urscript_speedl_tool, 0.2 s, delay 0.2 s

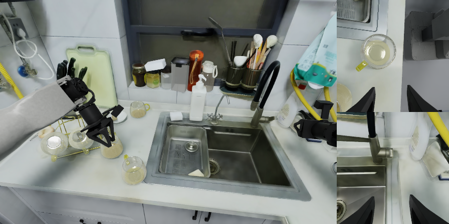R 542 433 510, 11 50 86, 99 0 -13, 43. L -206 435 421, 45 85 -25, -6 -26 -97, 39. Base. Camera 637, 0 59 81, 100 -1 0

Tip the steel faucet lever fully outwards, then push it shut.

speedl(in_tool([-0.009, -0.028, 0.138, 0.03, -0.12, -0.01]), a=5) # right
rq_move(133) # right
speedl(in_tool([0.000, 0.000, 0.000, 0.00, 0.00, 0.00]), a=5) # left
rq_move(144) # left
set_base([0.000, 0.000, 0.00])
